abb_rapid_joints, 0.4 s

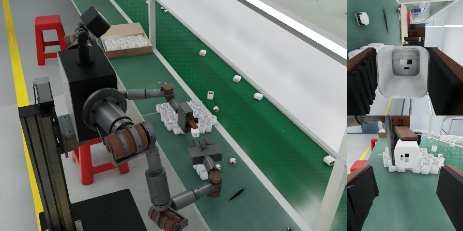R joints -88 78 85 -83 100 63 -95, 434 -86 140, 18 98 -11, 98 -18 2, 50. L joints -100 -96 103 -86 -76 60 -10, 456 21 138, 9 -99 -13, -1 -13 99, 35. Camera -241 -1458 1342, 30 77 -56, 93 -37 0
T_ROB_R: MoveAbsJ [-88.2,77.7,85.3,-83.4,100.1,63.4,-94.6], vmax, fine, tool0;
T_ROB_R: g_MoveTo 50.1;
T_ROB_L: MoveAbsJ [-100.3,-95.8,103.5,-85.8,-76.1,60.2,-10.0], vmax, fine, tool0;
T_ROB_L: g_MoveTo 34.9;

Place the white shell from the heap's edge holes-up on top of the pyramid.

T_ROB_R: MoveAbsJ [-87.4,82.2,86.1,-78.8,104.3,64.7,-100.7], vmax, fine, tool0;
T_ROB_L: MoveAbsJ [-99.6,-97.6,103.2,-82.4,-84.3,57.8,-3.4], vmax, fine, tool0;
T_ROB_L: g_MoveTo 29.7;
